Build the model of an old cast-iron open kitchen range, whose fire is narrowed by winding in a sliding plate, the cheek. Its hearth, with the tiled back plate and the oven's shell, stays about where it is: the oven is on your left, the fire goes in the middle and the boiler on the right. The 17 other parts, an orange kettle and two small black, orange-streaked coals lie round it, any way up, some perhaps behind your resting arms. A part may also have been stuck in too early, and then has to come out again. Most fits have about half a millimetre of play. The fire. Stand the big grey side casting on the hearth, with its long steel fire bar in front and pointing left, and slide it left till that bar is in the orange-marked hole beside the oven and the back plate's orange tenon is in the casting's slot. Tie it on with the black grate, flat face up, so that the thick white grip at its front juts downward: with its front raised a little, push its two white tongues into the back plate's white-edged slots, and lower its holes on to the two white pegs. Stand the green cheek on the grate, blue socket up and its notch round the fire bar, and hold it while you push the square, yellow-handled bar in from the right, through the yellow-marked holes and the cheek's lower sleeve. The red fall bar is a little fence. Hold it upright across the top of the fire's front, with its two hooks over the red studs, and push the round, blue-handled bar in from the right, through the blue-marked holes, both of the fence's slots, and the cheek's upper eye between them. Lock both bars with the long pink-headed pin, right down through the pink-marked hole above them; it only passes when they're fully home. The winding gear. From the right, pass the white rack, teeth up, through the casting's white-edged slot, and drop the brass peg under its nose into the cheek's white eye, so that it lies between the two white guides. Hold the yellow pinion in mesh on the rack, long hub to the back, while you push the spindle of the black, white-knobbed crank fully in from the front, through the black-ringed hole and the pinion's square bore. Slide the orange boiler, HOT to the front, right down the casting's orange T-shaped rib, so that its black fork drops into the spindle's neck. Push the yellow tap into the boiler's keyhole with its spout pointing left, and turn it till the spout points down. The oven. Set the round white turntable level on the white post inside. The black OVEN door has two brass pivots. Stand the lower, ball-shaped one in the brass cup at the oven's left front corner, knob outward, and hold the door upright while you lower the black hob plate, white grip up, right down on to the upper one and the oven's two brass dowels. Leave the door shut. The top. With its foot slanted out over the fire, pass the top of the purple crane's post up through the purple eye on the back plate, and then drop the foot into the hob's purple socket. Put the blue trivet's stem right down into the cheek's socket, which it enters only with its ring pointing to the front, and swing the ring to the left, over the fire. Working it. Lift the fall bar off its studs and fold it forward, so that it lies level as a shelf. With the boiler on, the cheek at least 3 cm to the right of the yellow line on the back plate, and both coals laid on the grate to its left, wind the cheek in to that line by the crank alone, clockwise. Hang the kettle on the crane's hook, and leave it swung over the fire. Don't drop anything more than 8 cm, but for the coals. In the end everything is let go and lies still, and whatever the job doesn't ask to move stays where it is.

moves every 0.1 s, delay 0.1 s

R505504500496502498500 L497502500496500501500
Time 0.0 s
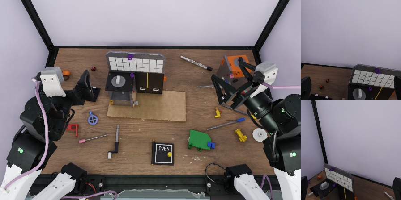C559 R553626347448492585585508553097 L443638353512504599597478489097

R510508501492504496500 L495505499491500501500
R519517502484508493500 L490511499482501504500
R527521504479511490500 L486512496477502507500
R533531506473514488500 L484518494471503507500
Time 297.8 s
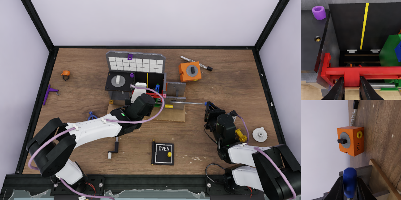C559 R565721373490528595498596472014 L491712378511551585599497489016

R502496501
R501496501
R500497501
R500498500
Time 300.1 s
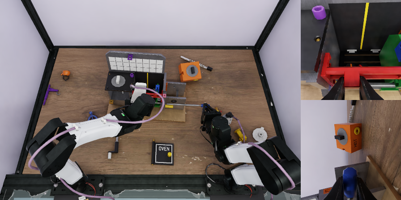C559 R561723372490528595500596472014 L491712378511551585599497489016

R500492505
R500493504
R500493504
R500493504
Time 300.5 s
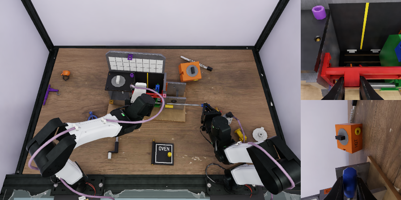C559 R561722372490527596500596472014 L491712378511551585599497489016

R500494504
R500493504
R500494504
R500494504
R500494504
R500494504
R500494504
R500494504
R500494504
R500495503
R500495503
R500495503
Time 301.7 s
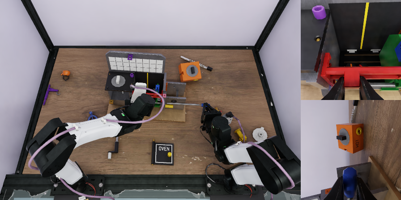C559 R561722373490527596500596473014 L491712378511551585599497489016

R500496503
R500496503
R500496503
R500496503
R500496503
R500496503
R500496503
R500498501
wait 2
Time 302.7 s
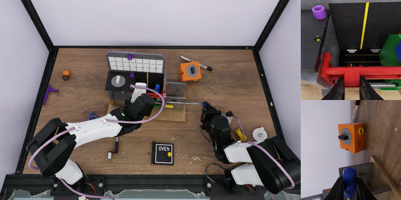C559 R561721373490526596499597474014 L491712378511551585599497489016

hold
R500499501
R499499502500501501490
R499499501
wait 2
R498500500
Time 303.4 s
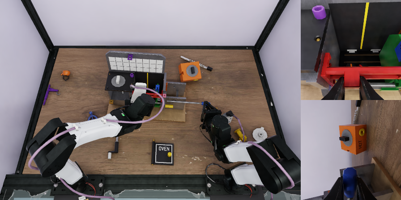C559 R561721374491525596499597475014 L491712378511552585599497489016

R497500500
R497500500
R497501500
R498501499
R498502499
R498501499
R498501499
R498502499
R498501499
R498501499
R498501499
R498501499
R498501499
R498501499
R498501499
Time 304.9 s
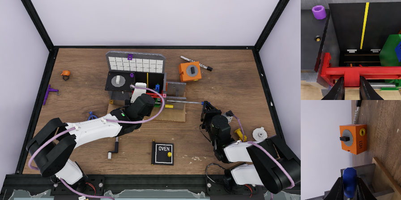C559 R561720374491525596498597475014 L491712378511552585599497489016

hold
hold
hold
hold
hold
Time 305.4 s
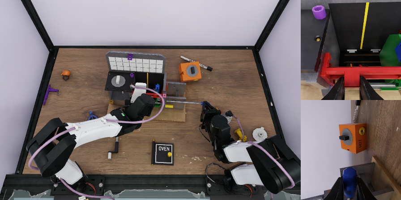C559 R561721373491525596498597474014 L491712378511552585599497489016

hold
hold
hold
R497500501
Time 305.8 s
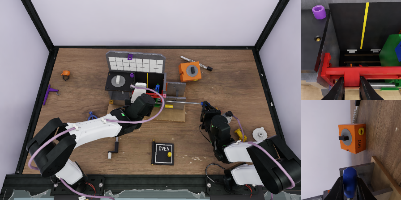C559 R561721373491526596498597474014 L491712378511552585599497489016

R494500501
R494500501
R494502501
R491503501
R491503501
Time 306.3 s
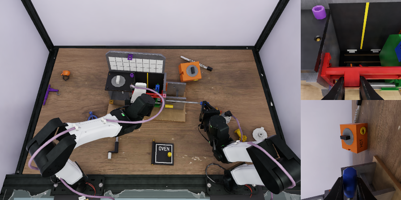C559 R560720374493525597498597475014 L491712378510551585599497489016

R489502501
R486501502
R485501502500497501490
R482500502500496501490
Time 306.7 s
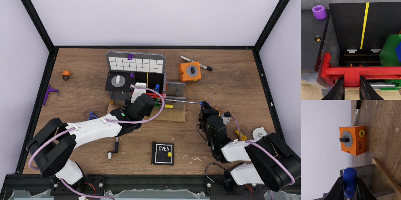C559 R560721374497525597498597475014 L491712378510551585599497489016

R480499502500494501490
R479498502500493501490
R500500500500500500490
hold
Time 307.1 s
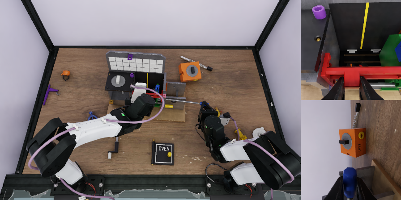C559 R560721373500525597498597475014 L491712378510551585599497489016

hold
R498500500
R498500501500496501490
R499499501500493501490
R499499501500491502490
R498499500500491501490
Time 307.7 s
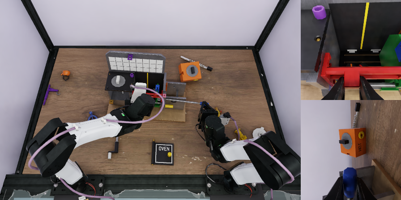C559 R560721374498525597497597475014 L491712378510551585599497489016

R497502498499493500490
R497504497499495498490
R498505496499496498490
R498505496499496498490
